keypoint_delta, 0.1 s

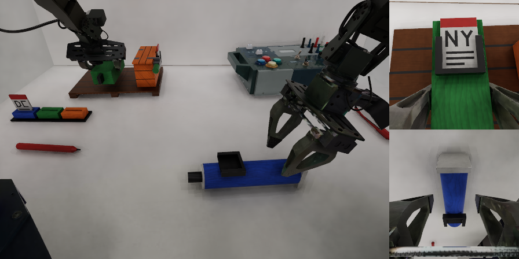R 139 262 279, -34 94 -3, 6 -1 -100, 63. L -267 264 675, -3 77 64, 100 0 4, 57. Camera 324, -1 60 80, 100 1 0

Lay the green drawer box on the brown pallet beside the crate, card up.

R500500500500500505500500496 L502504501486501499509500499
